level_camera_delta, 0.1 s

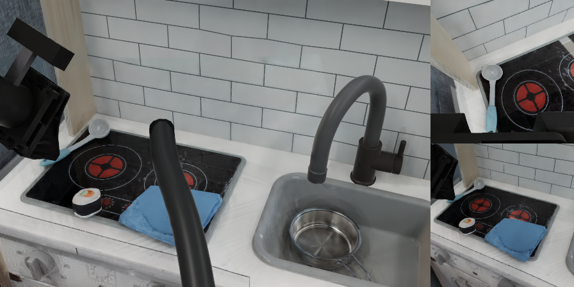R -242 459 594, 40 71 58, 75 11 -65, 25. Camera 570, 0 60 80, 100 0 0

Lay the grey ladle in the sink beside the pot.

R494490515504502501499
